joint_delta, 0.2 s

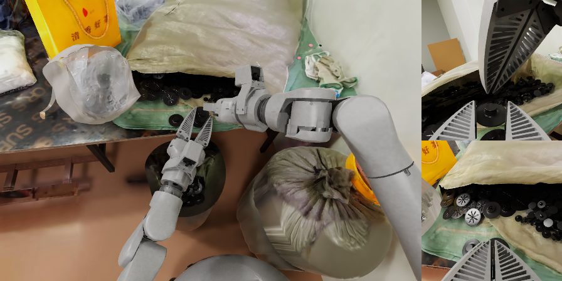R joints -8 -1 -27 -69 65 -56 -33, 728 78 93, 59 40 -70, 19 -91 -36, 2. L joints 35 22 35 -61 -10 -23 4, 724 93 55, 92 -38 -5, -37 -87 -31, 43. Camera 340 158 601, 47 -14 -87, -10 -99 10

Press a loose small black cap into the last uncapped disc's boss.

R499498501497501496499502 L500500500500500500500490
